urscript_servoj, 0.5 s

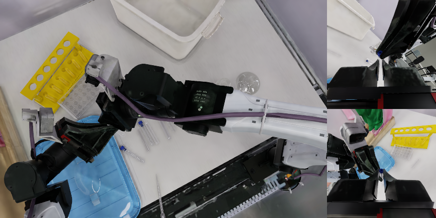R joints 46 95 75 -8 -11 18, 304 80 227, 46 77 -44, 69 -62 -37, 11. L joints -12 91 29 69 63 -48, 282 80 192, 26 -96 6, -73 -16 66, 10. Camera 156 9 757, 18 -10 -98, -47 -88 1
servoj([0.8088, 1.6518, 1.3100, -0.1315, -0.1954, 0.3224]) # right
rq_move(219) # right
servoj([-0.2027, 1.5824, 0.4976, 1.2070, 1.0979, -0.8319]) # left
rq_move(222) # left

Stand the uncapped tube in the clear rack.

servoj([0.6237, 1.7569, 1.2297, 0.2163, -0.8063, 0.3901]) # right
rq_move(255) # right
servoj([-0.2029, 1.5804, 0.4981, 1.2161, 1.1033, -0.8320]) # left
rq_move(255) # left
